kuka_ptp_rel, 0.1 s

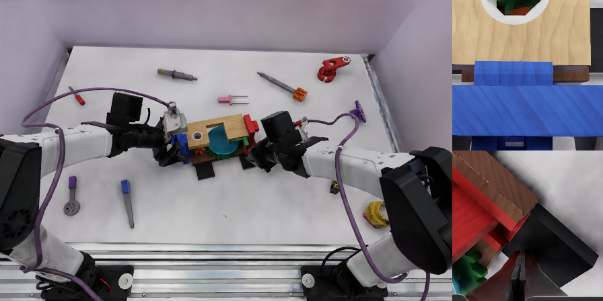R joints 29 99 48 -6 3 77, 330 -92 24, 50 22 -84, -61 -59 -52, 0. L joints -15 102 51 -3 48 45, 341 106 50, 21 -82 -54, -97 -24 0, 60. Camera -2 3 704, 46 -3 -89, 0 -100 3

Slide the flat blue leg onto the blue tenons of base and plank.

L: GRIP(18.7)
